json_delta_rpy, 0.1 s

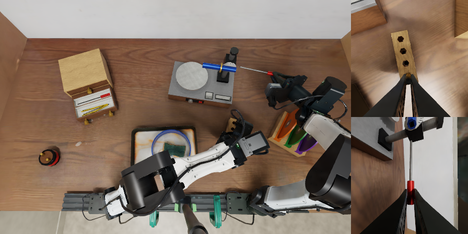R 446 -331 172, 87 40 -29, 34 -5 94, 14. L 225 -178 58, 40 -24 -88, -50 -86 0, 9. Camera 64 35 786, 34 0 -94, 0 -100 0

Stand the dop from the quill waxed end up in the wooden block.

{"right": {"grip": 0.00}, "left": {"position": {"x": 0.2, "y": -0.3, "z": 0.0}, "grip": 0.23}}
